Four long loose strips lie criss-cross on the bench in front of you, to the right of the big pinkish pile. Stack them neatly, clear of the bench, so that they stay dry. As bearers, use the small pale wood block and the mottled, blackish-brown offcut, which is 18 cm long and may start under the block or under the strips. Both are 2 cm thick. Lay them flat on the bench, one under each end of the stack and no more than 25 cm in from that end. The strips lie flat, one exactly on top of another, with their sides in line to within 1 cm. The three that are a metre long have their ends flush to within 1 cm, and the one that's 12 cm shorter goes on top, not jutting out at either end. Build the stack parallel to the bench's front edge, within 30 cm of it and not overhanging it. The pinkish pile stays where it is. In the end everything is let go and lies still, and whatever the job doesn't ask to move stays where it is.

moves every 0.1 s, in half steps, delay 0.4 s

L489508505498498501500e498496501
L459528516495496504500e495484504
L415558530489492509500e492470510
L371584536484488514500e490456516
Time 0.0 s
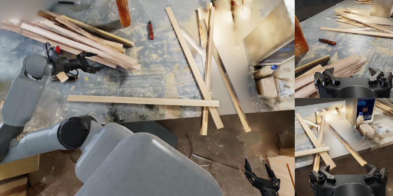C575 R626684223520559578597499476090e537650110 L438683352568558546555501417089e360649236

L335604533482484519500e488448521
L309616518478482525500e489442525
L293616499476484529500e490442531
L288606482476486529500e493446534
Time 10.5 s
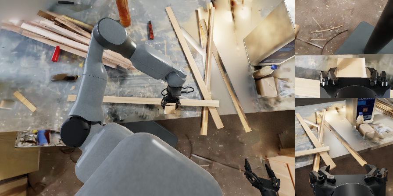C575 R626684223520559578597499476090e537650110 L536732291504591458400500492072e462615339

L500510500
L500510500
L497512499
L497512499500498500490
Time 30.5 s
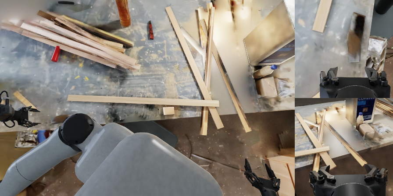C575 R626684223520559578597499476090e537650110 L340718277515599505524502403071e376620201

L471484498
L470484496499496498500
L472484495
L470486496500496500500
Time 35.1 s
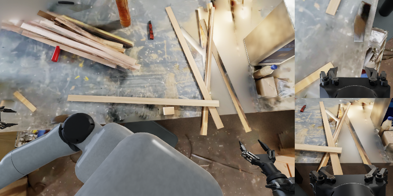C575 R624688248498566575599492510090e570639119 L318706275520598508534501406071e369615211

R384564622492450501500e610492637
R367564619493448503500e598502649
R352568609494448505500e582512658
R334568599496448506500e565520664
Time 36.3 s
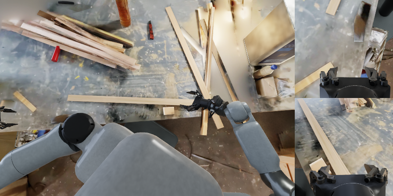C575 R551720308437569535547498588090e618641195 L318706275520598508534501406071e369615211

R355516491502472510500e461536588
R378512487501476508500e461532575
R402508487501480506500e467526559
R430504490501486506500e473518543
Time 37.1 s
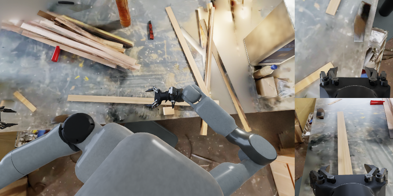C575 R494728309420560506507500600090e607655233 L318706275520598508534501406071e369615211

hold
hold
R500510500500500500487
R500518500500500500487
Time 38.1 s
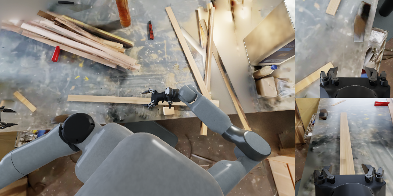C575 R491732308419558504505500600078e605658236 L318706275520598508534501406071e369615211

R502514499
R500514500
R500512500
R500512500
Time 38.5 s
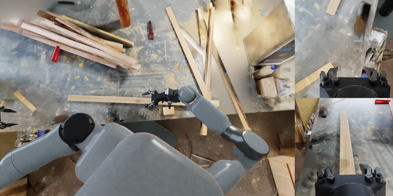C575 R491735308419559504505500600066e604659236 L318706275520598508534501406071e369615211

R502512499
R500510500
R500510500
R500510500
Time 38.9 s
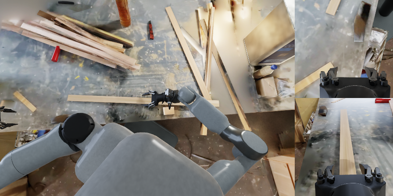C575 R491737308419559504505500600066e604660236 L318706275520598508534501406071e369615211

R500512500
R500512500
R500512500
R500510500
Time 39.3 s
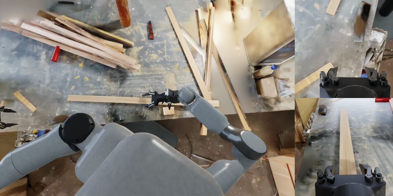C575 R491738308419559504505500600066e604660236 L318706275520598508534501406071e369615211

R500506500
hold
hold
hold
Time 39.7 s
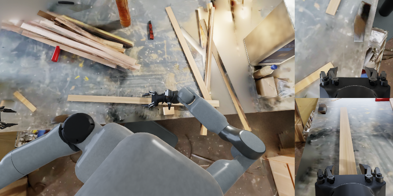C575 R491740308419559504505500600066e603661236 L318706275520598508534501406071e369615211

R500502500500500500460
R500502500500500500460
R500500500500500500460
R500500500500500500460
R500500500500500500460
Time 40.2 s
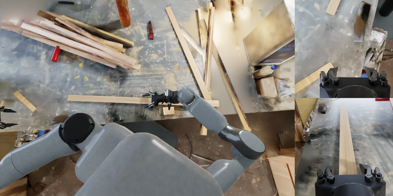C575 R491741308419559504505500600061e603661236 L318706275520598508534501406071e369615211

R500500500500500500460
R500484500
R500466500
R500446500
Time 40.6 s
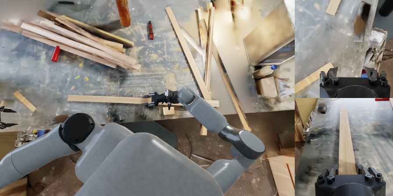C575 R491741308419559504505500600043e603661236 L318706275520598508534501406071e369615211

R501434502502500504490
R501440502
R503454503
R501472502
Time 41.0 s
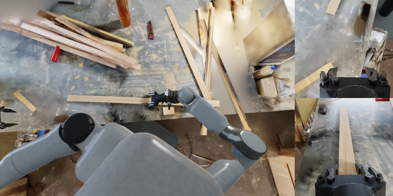C575 R491738308419559504505501600043e604660236 L318706275520598508534501406071e369615211

R501486502
R500494500
R500494500
R500494500
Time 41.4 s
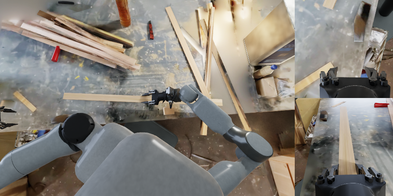C575 R491728308419558504505500600043e606656235 L318706275520598508534501406071e369615211

R500494500
R500496500
hold
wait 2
R494484501501496502490
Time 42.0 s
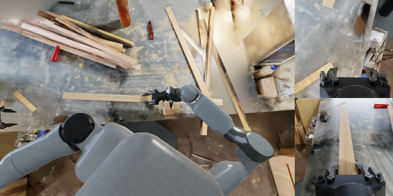C575 R491727308419558504505500600043e606656235 L318706275520598508534501406071e369615211

R487470501501492502490
R477474508
R471488509
R468496508500498500490
R468494506
R466494507500496500490
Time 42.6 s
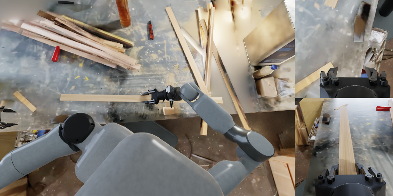C575 R490724308418557502502500600043e606655236 L318706275520598508534501406071e369615211

R478496505
R478500501
R475504498
R467504495
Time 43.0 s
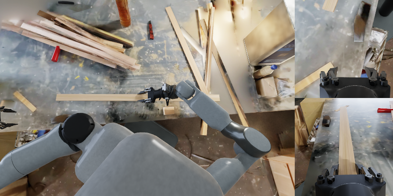C575 R484722309418557500500500600043e603655240 L318706275520598508534501406071e369615211

R465504490
R465504490500496500490
R466506489
R468506492
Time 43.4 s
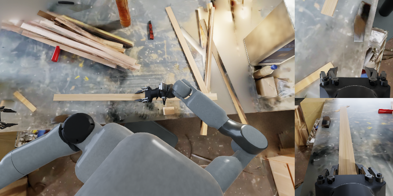C575 R480722309418557500500500600043e601656243 L318706275520598508534501406071e369615211

R478508495
R479508488
R478510481
R473510475500496500490
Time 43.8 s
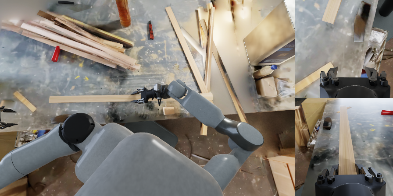C575 R474723308418557499499500600043e599657245 L318706275520598508534501406071e369615211

R473510475
R475510478
R474510477
R474510477
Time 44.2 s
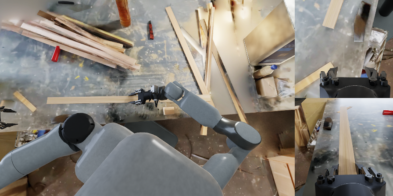C575 R470724306418557499498500600043e598658246 L318706275520598508534501406071e369615211

R478510479500496500490
R481512478
R484512474
R484514470
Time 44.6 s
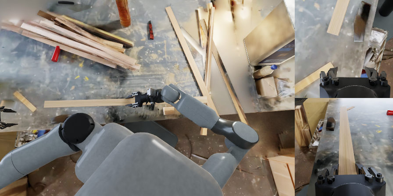C575 R466725302418557498497500600043e597660246 L318706275520598508534501406072e369615211

R487514471500498500490
R488516473
R487514477
R489514476498498501490
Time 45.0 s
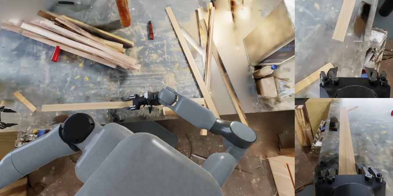C575 R462727298418557497496500600043e596661247 L318706275520598508534501406072e369615211

R493510484
R493512485
R493514485
R495516485
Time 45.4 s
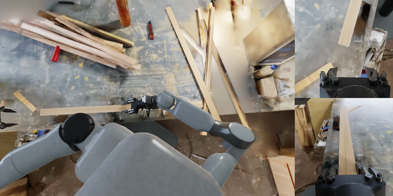C575 R460729293418557496495500600043e596663246 L318706275520598508534501406072e369615211

R496514486500498500490
R497512488
R497512488
R495510489
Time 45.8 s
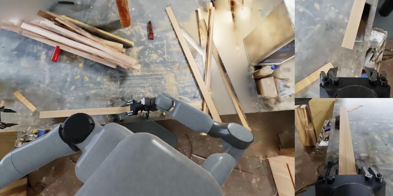C575 R459731290418557495494500600043e596664245 L318706275520598508534501406072e369615211

R496510491
R496510491
R498510490
R499506492
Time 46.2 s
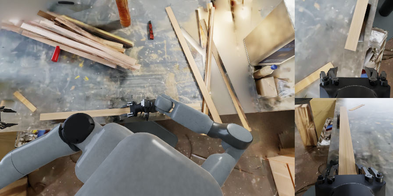C575 R458732288418557494493500600043e596665245 L318706275520598508534501406072e369615211

R498508496
R499510498
R498514496
R499514498
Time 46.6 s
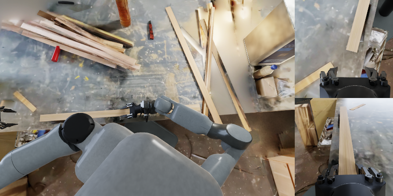C575 R458734287418557494493500600043e596666244 L318706275520598508534501406072e369615211

R498514496
R499514498
R499512498
R499508498e496512495
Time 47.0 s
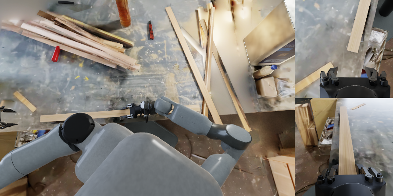C575 R458735286418557494493500600043e596667244 L318706275520598508534501406072e369615211

R497504499e496512495
hold
hold
hold
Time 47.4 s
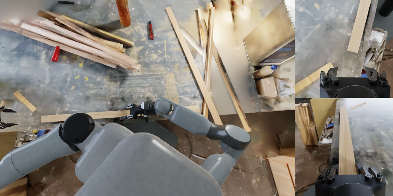C575 R458737286418557494493500600043e596668244 L318706275520598508534501406072e369615211

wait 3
R500502500502498499522
R500502500500498500522
R500500500500500500519
R501500502500500500506
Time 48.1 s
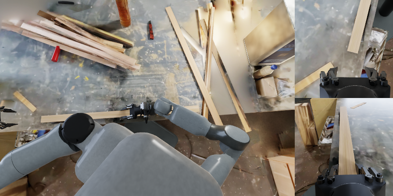C575 R457737285418557494493500600043e595669243 L318706275520598508534501406072e369615211

hold
hold
hold
R501482502
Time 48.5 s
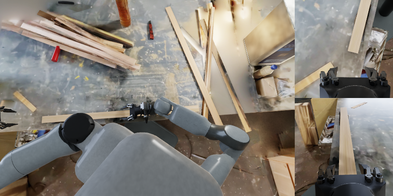C575 R457737285418557494493500600063e595669243 L318706275520598508534501406072e369615211

R500464500
R500444500
R500436500
R501442502
R502454499
R502478499
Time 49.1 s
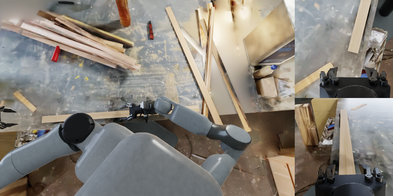C575 R457733285418557494493500600063e596667243 L318706275520598508534501406072e369615211

R502494499
hold
hold
R508504518499506498500e502498499
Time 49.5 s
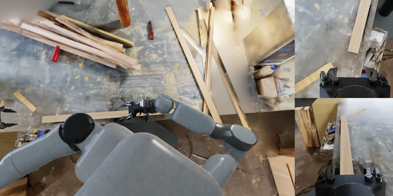C575 R457723286418557494493500600063e598663244 L318706275520598508534501406072e369615211

R528512573499520498500e503498497
R565522649499538498500e506496495
R611530713498556496500e509494491
R661532754498570496500e510494489
R714530770500580496500e511494486
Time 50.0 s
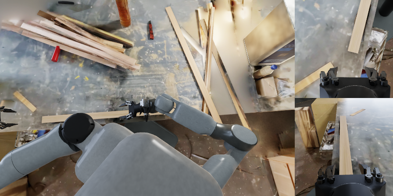C575 R458723288418557496495500600063e598663244 L318706275520598508534501406072e369615211

R649518665500550496500e508496490
R676514651501552497500e508494490
R742510681500570500500e508494490
R701512633501554497500e508494490
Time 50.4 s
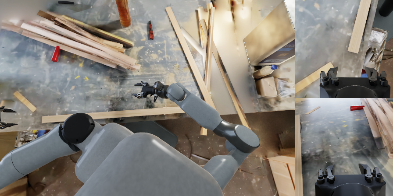C575 R482728331424558528536502593063e599662242 L318706275520598508534501406072e369615211

R705504605501550497500e508494490
R742502604500560500500e507496492
R691502574501544497500e506496493
R662500543502536499500e507496492
